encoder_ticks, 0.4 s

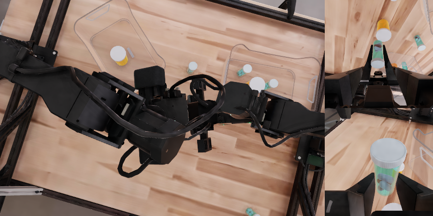R joints -2 94 50 12 -19 -12, -41 -4 144, -30 81 -51, 94 35 -1, 22. L joints -11 108 105 -63 -14 -28, -46 16 216, 16 -43 -89, 94 34 0, 55. Camera -69 23 726, 7 2 -100, 27 -96 1
2025,3122,2621,2180,1829,1916,22,1921,3280,3241,1331,1893,1724,55

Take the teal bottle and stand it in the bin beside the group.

2025,3122,2621,2180,1829,1916,0,1931,3308,3205,1398,1897,1735,48
